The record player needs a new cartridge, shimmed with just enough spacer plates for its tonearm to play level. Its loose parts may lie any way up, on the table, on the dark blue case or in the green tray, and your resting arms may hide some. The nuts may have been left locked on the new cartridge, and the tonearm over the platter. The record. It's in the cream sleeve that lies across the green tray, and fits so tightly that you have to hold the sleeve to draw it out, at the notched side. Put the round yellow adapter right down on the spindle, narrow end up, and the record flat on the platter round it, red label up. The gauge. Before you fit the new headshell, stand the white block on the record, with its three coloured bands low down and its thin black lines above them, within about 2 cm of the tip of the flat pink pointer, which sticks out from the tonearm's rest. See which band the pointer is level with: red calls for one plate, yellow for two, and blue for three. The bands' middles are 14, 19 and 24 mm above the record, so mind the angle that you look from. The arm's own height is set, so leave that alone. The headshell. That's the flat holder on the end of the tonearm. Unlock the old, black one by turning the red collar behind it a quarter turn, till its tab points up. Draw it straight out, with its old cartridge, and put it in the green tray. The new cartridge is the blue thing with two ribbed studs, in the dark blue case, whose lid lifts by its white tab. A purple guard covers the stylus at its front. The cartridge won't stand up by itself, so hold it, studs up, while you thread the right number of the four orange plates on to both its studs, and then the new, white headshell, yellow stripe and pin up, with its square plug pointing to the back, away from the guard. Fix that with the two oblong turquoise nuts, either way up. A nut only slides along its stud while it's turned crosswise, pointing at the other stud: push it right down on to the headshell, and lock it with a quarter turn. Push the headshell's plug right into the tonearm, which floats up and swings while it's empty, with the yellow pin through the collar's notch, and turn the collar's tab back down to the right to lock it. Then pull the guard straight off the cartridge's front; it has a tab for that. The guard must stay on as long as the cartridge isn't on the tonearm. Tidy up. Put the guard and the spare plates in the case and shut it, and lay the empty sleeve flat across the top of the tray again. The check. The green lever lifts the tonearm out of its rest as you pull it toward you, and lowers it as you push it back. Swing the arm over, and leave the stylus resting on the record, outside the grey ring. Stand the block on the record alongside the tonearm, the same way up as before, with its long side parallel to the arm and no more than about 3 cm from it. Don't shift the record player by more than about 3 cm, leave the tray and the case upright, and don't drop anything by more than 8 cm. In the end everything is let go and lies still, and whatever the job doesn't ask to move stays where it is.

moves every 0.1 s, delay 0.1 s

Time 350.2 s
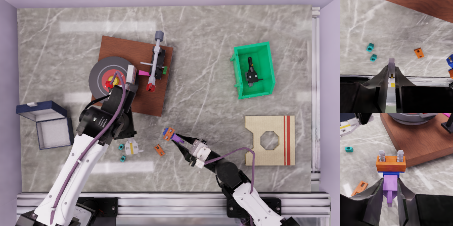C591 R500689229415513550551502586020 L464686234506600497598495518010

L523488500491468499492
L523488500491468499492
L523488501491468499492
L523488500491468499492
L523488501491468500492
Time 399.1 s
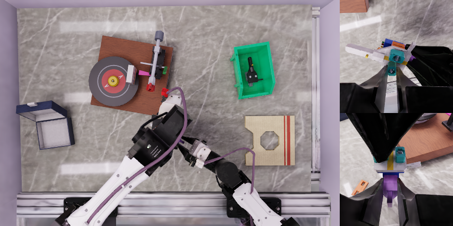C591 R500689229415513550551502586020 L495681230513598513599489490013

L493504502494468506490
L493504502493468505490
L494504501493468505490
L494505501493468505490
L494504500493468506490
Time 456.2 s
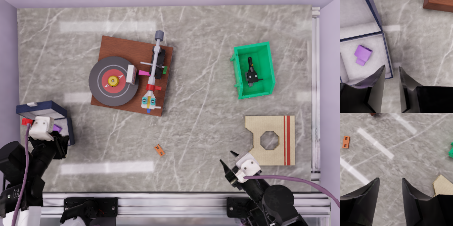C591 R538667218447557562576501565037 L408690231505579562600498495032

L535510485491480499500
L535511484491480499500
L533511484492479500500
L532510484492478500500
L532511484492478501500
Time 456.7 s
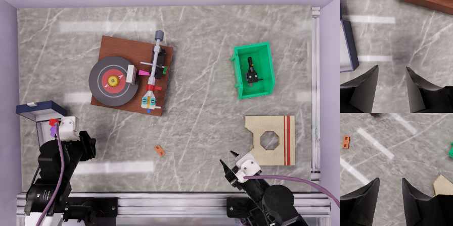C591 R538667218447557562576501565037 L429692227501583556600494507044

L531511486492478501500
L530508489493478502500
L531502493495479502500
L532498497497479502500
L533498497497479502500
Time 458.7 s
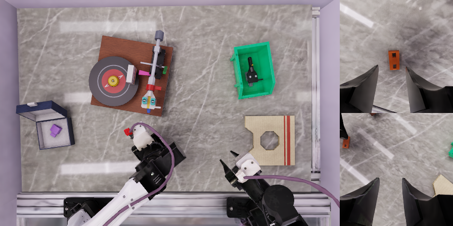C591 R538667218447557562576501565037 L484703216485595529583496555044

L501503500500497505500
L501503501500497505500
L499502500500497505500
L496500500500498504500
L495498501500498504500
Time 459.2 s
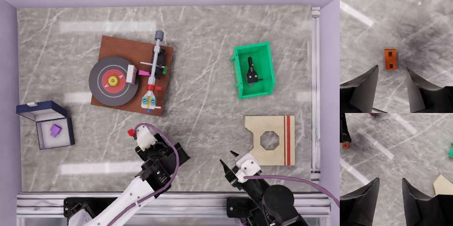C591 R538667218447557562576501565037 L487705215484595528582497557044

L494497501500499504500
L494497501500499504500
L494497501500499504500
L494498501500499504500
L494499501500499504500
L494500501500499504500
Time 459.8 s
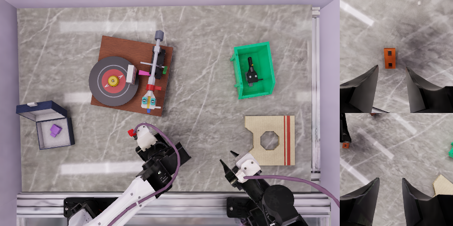C591 R538667218447557562576501565037 L487704215483595527582498558044

L495500501
L497500502
L498499502
hold
hold
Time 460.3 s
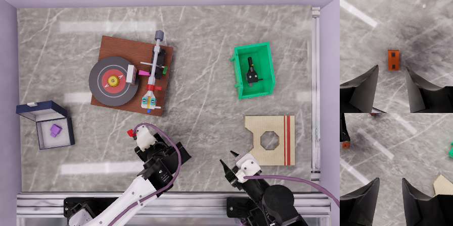C591 R538667218447557562576501565037 L485705215480594527581501558044

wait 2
L501505501
L502509501501500499500
L502510501
L501513500
L500515499
L498517498
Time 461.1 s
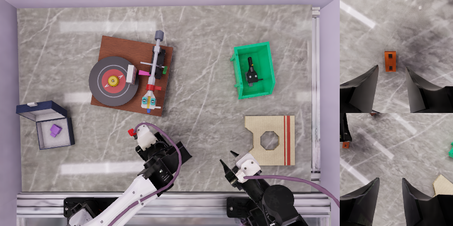C591 R538667218447557562576501565037 L486705216481594528581499558044

L497516497
L497516497
L497516497
L497515497
L497513496
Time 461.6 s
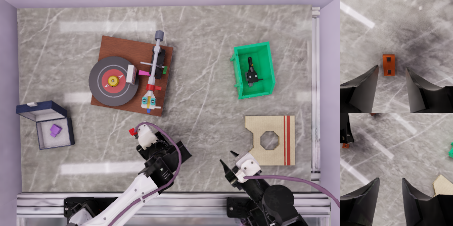C591 R538667218447557562576501565037 L486709216481594529581499558044

L497510496
L496508496
L496508496
L496508496
L497507496
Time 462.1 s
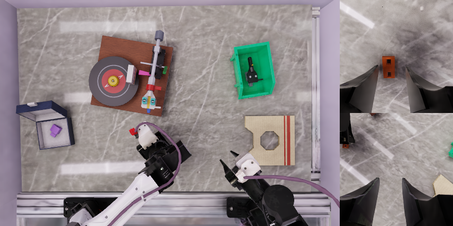C591 R538667218447557562576501565037 L486710216481594528581499558044

L499504498
L500502499
hold
L500501499500500500460
L500500499500500500460
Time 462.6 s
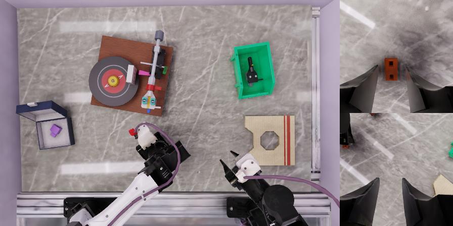C591 R538667218447557562576501565037 L486711216480594528581499558033

L500500499500500500468
L500500499500500500482
L500500499500500500482
L500500499500500500482
L500491499
L500482499
L499474499
L500466499
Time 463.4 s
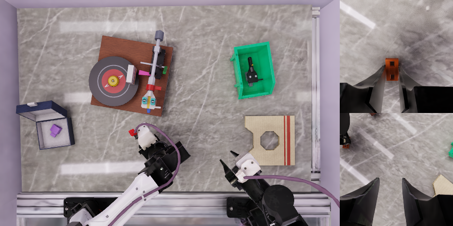C591 R538667218447557562576501565037 L485711215479594527581502558019

L503466502
L504470503502500497490
L503477503501500497490
L503482502
L504483503502500497490
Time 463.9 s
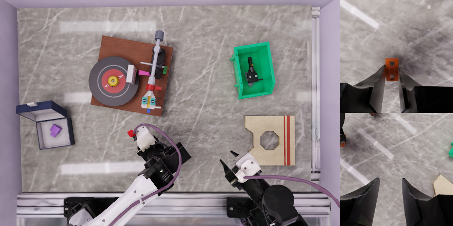C591 R538667218447557562576501565037 L484707214478594527581503558019

L505483504502500496490
L505485504502500496490
L504488503501500497490
L502494502
hold
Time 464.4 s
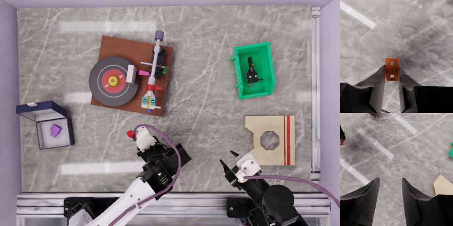C591 R538667218447557562576501565037 L486702215481594529581499558019

L498503499
L499504499
L499503499
L500503499
L500503499
L500503498
L500503499
L500503499
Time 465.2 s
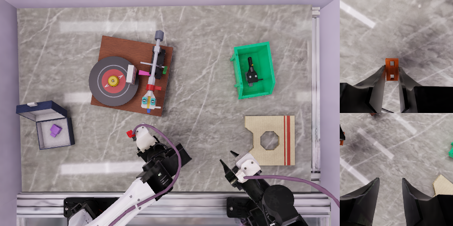C591 R538667218447557562576501565037 L486702215481594528581499558019

L499503500
L485498501500495500490
L471494503500489500490
L458489504500485500490
L452484504501482500490
L452482503501482499490
L453485501500482500490
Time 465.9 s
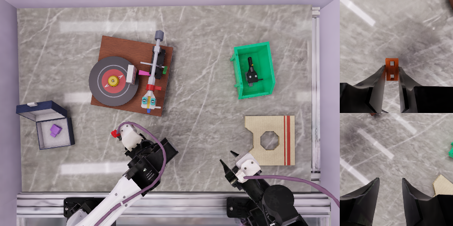C591 R538667218447557562576501565037 L475699218478594525573499568019

L451490500499482501490
L450493499499481501490
L452495498499482501490
L452496497499482501490
L453496498499482501490
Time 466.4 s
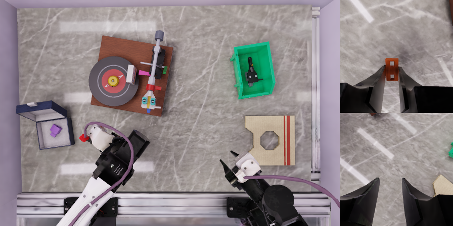C591 R538667218447557562576501565037 L457696220473594519555499583019

L455498498499483501490
L454499498499483501490
L454500498499483501490
L455500498499484501490
L455500498499484501490
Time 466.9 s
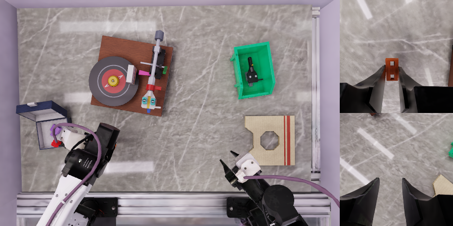C591 R538667218447557562576501565037 L440695222469594512534499594020

L455500498499485501490
L457500498499486501490
L456500498499486501490
L456500499499485501490
L457500500500486501490
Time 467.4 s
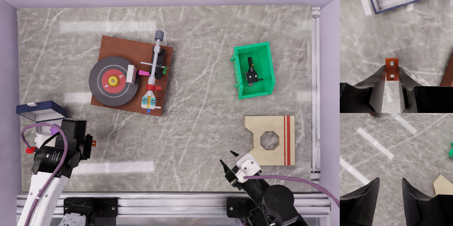C591 R538667218447557562576501565037 L422694223467594504511500599020

L457501502500486501490
L457502505500486501490
L458502508501486501490
L459509511501487501490
L463514512502489501490
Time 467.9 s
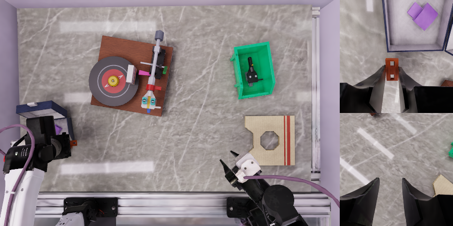C591 R538667218447557562576501565037 L405696222467594494488502599020

L467517512502491501490
L475514512503493502490
L484514511503496502490
L491515509503498502490
L494516507
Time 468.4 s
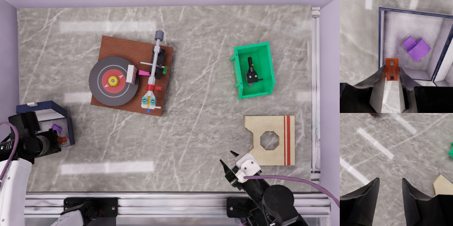C591 R538667218447557562576501565037 L395701225468594491476501597020

L496518503
L497517500
L498516500
L498515500
L498515499
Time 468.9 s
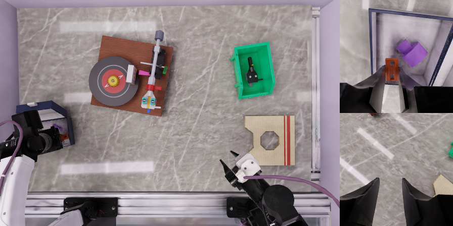C591 R538667218447557562576501565037 L395705226468594492476500597020

L498515499
L498512498
L498509498
L498506498
L498506497
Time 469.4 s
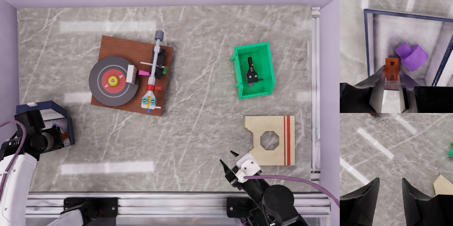C591 R538667218447557562576501565037 L395708226468594493476499597020

L499505497
L499505497
L499504497
L498502499
L498500499
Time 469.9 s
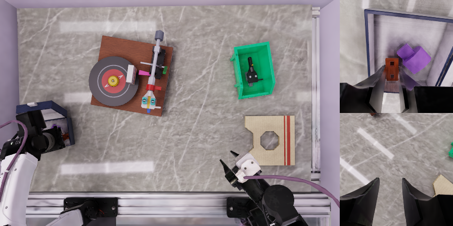C591 R538667218447557562576501565037 L395709225468594492476500597020

L498499500
hold
hold
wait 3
L499499500500500500514
L500499500500500500506
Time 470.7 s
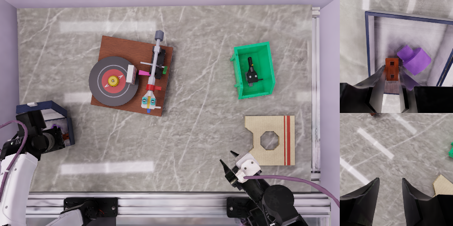C591 R538667218447557562576501565037 L394709225467594492476500597020

L500499500500500500505
hold
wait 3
L500493500
L500486500
L501480501
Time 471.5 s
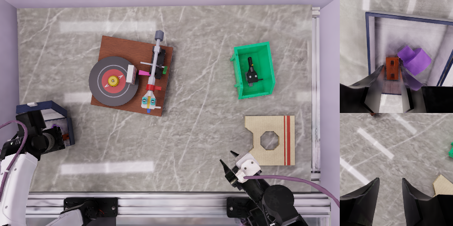C591 R538667218447557562576501565037 L394709225467594491476501597025

L500474503
L499470504
L499469502
L500466497
L501465493
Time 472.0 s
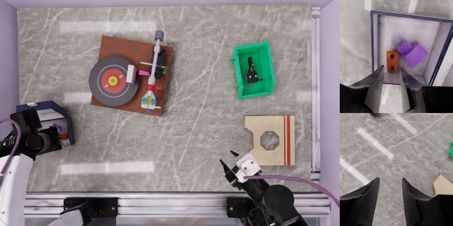C591 R538667218447557562576501565037 L394702225467594491476501597025

L500454488502503500500
L499444485502505500500
L497447495502513501500
L497456504502520502500
L498472513501526502475
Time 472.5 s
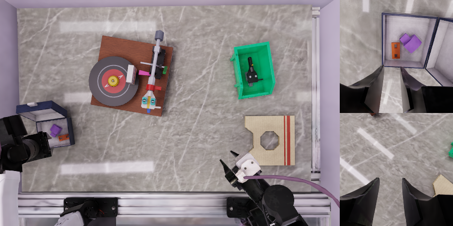C591 R538667218447557562576501565037 L393685224465594497484497599025

L497482518500528502475
L496485524501530502484
L496485530503531503500
L496487533504532502500
L497488536505532502500
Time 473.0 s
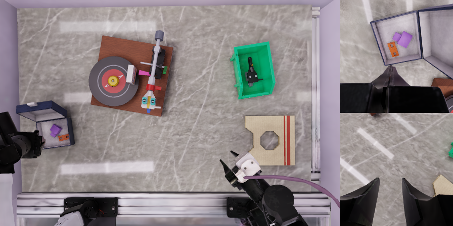C591 R538667218447557562576501565037 L391681227463593504512501599000

L498487539506532501500
L498486541507532501500
L499486541507533501500
L499485541507533501500
L499485541507533501500
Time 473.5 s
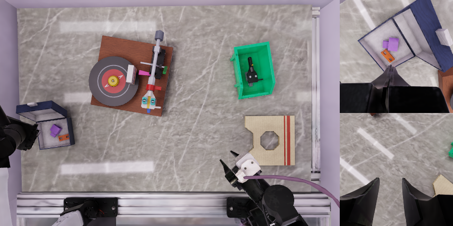C591 R538667218447557562576501565037 L388678236464592517545502589000

L499484542508533501500
L498484542508533501500
L498484542509533500500
L498483542509533500500
L498483542509533500500
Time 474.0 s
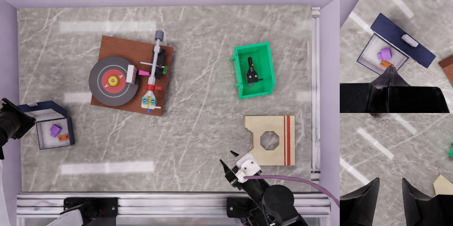C591 R538667218447557562576501565037 L387675247472591530576501565000

L498483541509533501500
L499482542509533501500
L500484540509532501500
L500484537509529500500
L502487530508526500500
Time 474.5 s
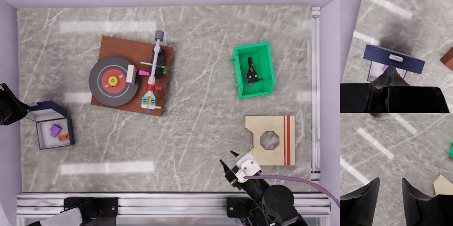C591 R538667218447557562576501565037 L384672256481590540592502539000

L503492524507520499500
L505497519506515498500
L505500517506512498500
L505501517506510497500
L504501518507509498500
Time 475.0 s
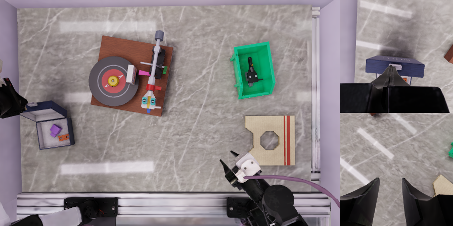C591 R538667218447557562576501565037 L384672260488590543598503521000

L503502518507507498500
L503500517508506497500
L504500516507505497500
L504500514506504497500
L505501513506503497500
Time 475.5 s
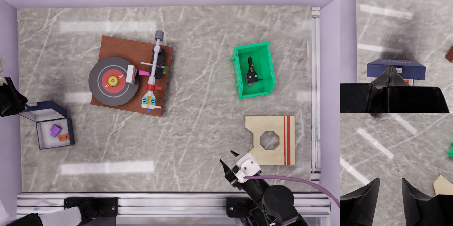C591 R538667218447557562576501565037 L384673262489589544598504517000

L505500513506503497500
L505500513506503496500
L505500511505503497500
L504500508503502497500
L502501504
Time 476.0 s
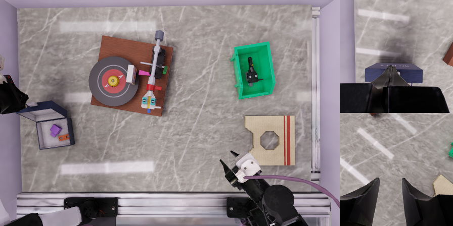C591 R538667218447557562576501565037 L384673264492587548599501515000

hold
hold
hold
L499499499
L499499499
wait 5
L499504499
L499510499500499501500
L499515499
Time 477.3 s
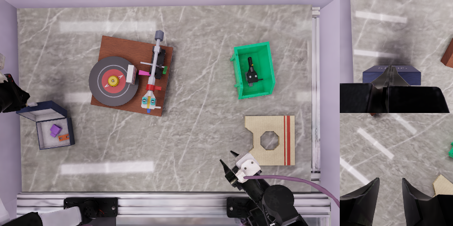C591 R538667218447557562576501565037 L385674265494587549599499514000

L499518499
L498512500
L498507503503500502500
L499500494504499502500
L500495484504499502500
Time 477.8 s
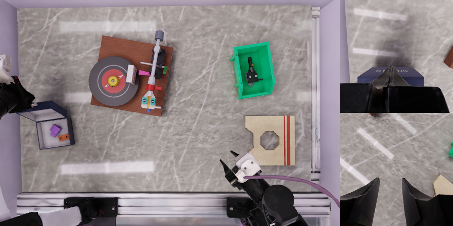C591 R538667218447557562576501565037 L385680264494588547599499514000

L502489475504500502500
L503482469505500502500
L504484466504500502500
L505488467504501501500
L506491469504501501500
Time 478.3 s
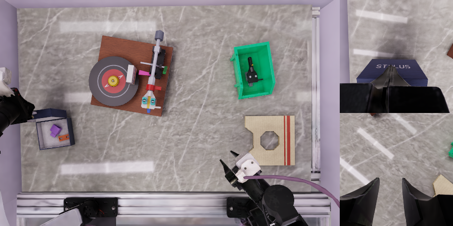C591 R538667218447557562576501565037 L386678255492586550599500516000

L506494469504501501500
L507496469504501501500
L507498469504502501500
L507500471505502501500
L506503472505502500500
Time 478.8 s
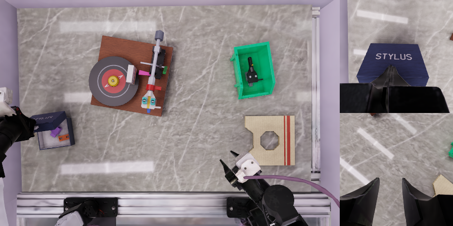C591 R538667218447557562576501565037 L387678243492585552599500516000

L506506473505502500500
L506508475506502501500
L506512477506502501500
L506514478506502501500
L506516481506502501500
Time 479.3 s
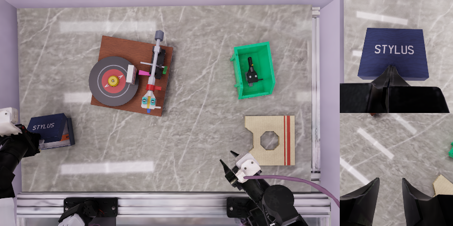C591 R538667218447557562576501565037 L389682232491583555599500517000

L505518484506502501500
L505518488506503501500
L504516492506503501500
L503513495506503501500
L503507499506503501500
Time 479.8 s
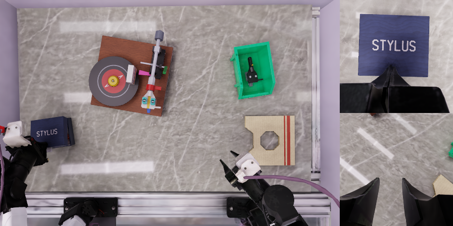C591 R538667218447557562576501565037 L390691224491581557599499517000

L502505501506502501500
L502504502505502501500
L502506501505502501500
L503507501504502501500
L503507500504502501500
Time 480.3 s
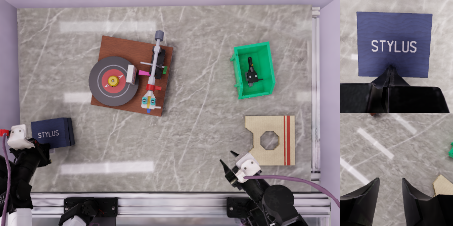C591 R538667218447557562576501565037 L390694223491580559599499516000

L503506501505502501500
L502504501504502501500
L502502502504502501500
L503502501
L503502501
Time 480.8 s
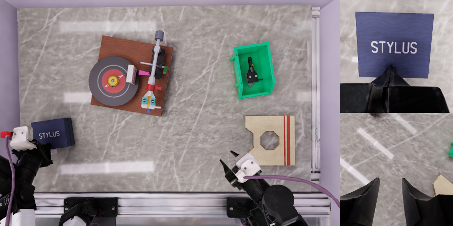C591 R538667218447557562576501565037 L390695223490578561599500516000

L503503500
L504503500
L503502500
L503503499
L503503499
